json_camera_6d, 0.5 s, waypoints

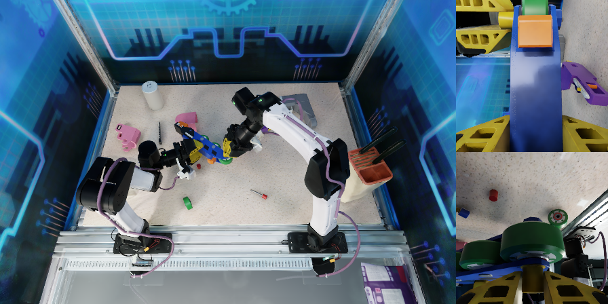R -1 0 874, -54 60 59, 31 80 -51, 14. L -99 -12 921, 93 -30 20, -1 54 84, 33. Camera 951, -2 -49 -87
{"right": {"position": [-0.001, 0.000, 0.874], "rotation": [0.777, 0.094, 0.622, 0.315, 0.798, -0.514], "gripper": 0.014}, "left": {"position": [-0.099, -0.012, 0.921], "rotation": [0.362, 0.785, -0.503, -0.005, 0.541, 0.841], "gripper": 0.033}}

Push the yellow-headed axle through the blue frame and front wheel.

{"right": {"position": [-0.002, 0.006, 0.881], "rotation": [0.770, 0.094, 0.631, 0.313, 0.806, -0.502], "gripper": 0.000}, "left": {"position": [-0.099, -0.013, 0.919], "rotation": [0.358, 0.790, -0.497, -0.001, 0.533, 0.846], "gripper": 0.019}}
